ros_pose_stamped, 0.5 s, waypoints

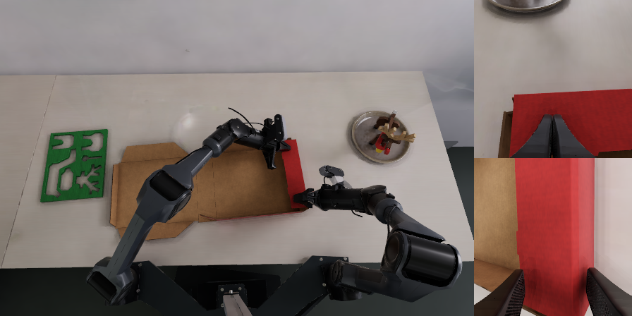R 224 -219 64, 21 62 -75, 5 -78 -63, 49. L 389 -178 74, 2 -79 -61, -100 -1 -2, 0. Camera 7 -11 956, 37 -1 -93, -2 -100 0
right_pose: {position: {x: 0.2239, y: -0.2192, z: 0.0635}, orientation: {x: -0.936, y: 0.014, z: -0.105, w: 0.335}}
right_gripper: {position: 0.0488}
left_pose: {position: {x: 0.3892, y: -0.1784, z: 0.0737}, orientation: {x: 0.635, y: -0.634, z: 0.320, w: 0.306}}
left_gripper: {position: 0.0000}

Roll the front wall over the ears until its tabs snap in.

right_pose: {position: {x: 0.2185, y: -0.2161, z: 0.0653}, orientation: {x: -0.933, y: 0.013, z: -0.098, w: 0.347}}
right_gripper: {position: 0.0486}
left_pose: {position: {x: 0.3877, y: -0.1723, z: 0.0585}, orientation: {x: 0.636, y: -0.640, z: 0.308, w: 0.301}}
